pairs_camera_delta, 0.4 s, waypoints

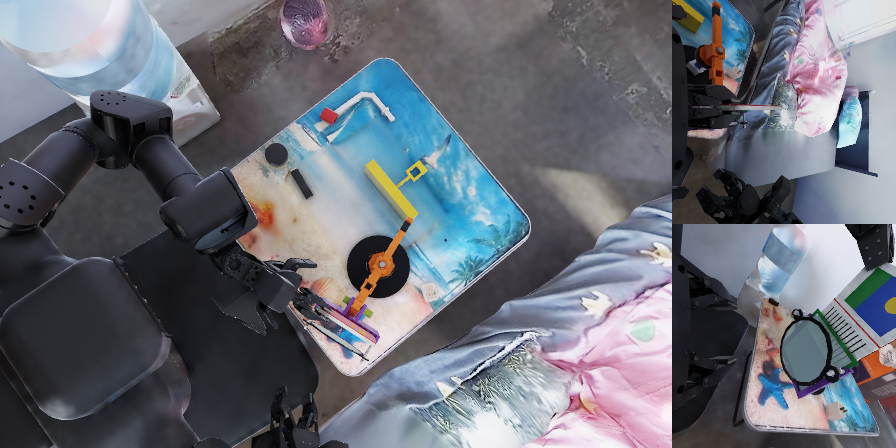R -85 349 1315, -6 -80 60, 72 38 58, 59. L -25 158 1158, 73 49 47, -53 84 -4, 8. Camera 1497, 0 -12 -99

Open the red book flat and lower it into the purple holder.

R: position x=+0 y=+0 z=+0 rotation rx=+0.0 ry=+0.0 rz=-0.1 grip=+1 | L: position x=+0 y=+3 z=+26 rotation rx=+0.0 ry=-0.4 rz=+0.1 grip=-8
